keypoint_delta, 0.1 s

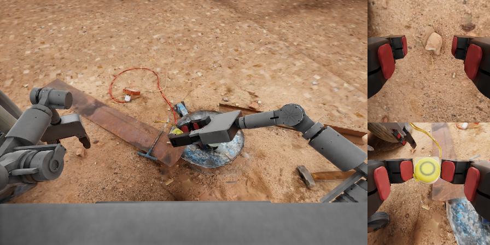R -34 663 425, -78 59 23, 51 37 78, 32. L -609 874 468, -22 97 7, 91 18 38, 106. Base. Camera 951, 0 80 59, 100 0 0

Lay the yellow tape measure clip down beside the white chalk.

R497504498506506505496499490 L500500500
